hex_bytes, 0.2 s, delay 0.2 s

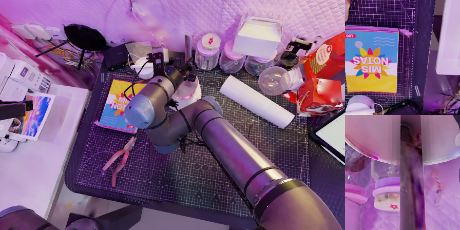R -2 595 409, 40 44 80, -89 0 45, 23. L -404 394 179, 6 87 49, -99 -2 16, 88. Camera 820, -8 94 33, 100 8 0

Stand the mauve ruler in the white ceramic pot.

81E800809800800800FF2800800800800800800000
